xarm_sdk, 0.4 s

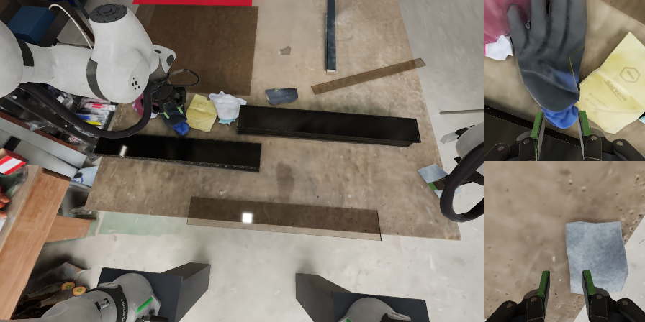R 393 -551 48, 2 0 -100, 43 -90 1, 41. L 576 290 80, 4 0 -100, 44 -90 2, 42. Camera 188 0 675, 35 7 -93, 8 -100 -4
right.set_servo_cartesian([393.4, -551.4, 48.4, 179.4, -0.7, 25.4])
right.set_gripper_position(385)
left.set_servo_cartesian([575.9, 289.8, 79.9, 179.1, -2.3, 26.3])
left.set_gripper_position(393)

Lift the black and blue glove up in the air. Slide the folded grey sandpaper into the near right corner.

right.set_servo_cartesian([396.1, -559.5, 38.0, 180.0, 0.2, 26.2])
right.set_gripper_position(381)
left.set_servo_cartesian([589.5, 285.2, 65.0, 179.5, -0.9, 27.1])
left.set_gripper_position(390)
